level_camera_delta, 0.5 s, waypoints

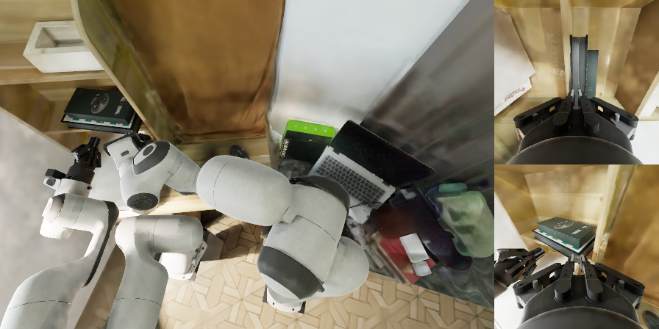R -392 674 384, -44 42 79, 87 0 49, 12. L -549 727 390, 12 -1 99, 0 -100 0, 8. Camera 1055, 1 92 39, 100 -1 0

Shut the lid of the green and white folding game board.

R501501502500500500488 L500500502499500500501
